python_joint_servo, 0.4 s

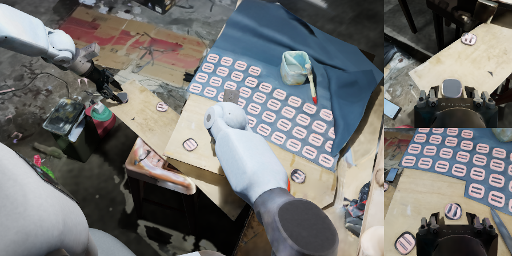R joints 25 56 -74 89 114 -35 33, 607 -44 42, 44 25 -86, 49 -87 0, 59. L joints 132 35 -49 -79 -87 0 23, 520 381 -48, 37 -34 -86, -69 -73 0, 57. Camera 74 -363 963, 42 37 -83, 66 -75 0
right.servo_j([0.439, 0.981, -1.293, 1.552, 1.992, -0.611, 0.578])
right.gripper.move(0.059)
left.servo_j([2.308, 0.613, -0.854, -1.386, -1.518, 0.004, 0.397])
left.gripper.move(0.057)

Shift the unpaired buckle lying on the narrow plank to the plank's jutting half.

right.gripper.move(0.058)
left.servo_j([2.240, 0.596, -0.838, -1.418, -1.504, 0.040, 0.410])
left.gripper.move(0.058)
